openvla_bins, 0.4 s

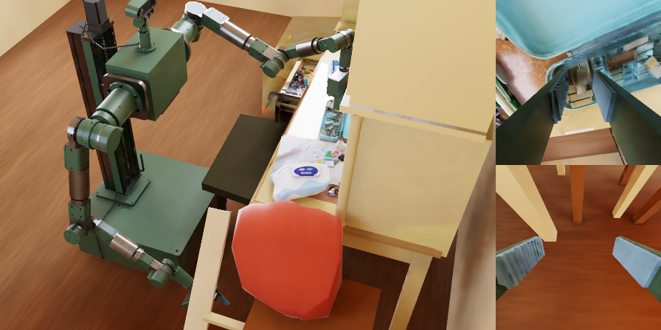R -100 556 2126, 67 68 30, -34 64 -69, 86. L 340 -229 2088, 0 72 69, -59 56 -59, 30. Base. Camera 1308, 0 -73 -69

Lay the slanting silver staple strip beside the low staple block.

128 128 128 128 128 128 255 129 124 126 129 126 126 89 128 128 128
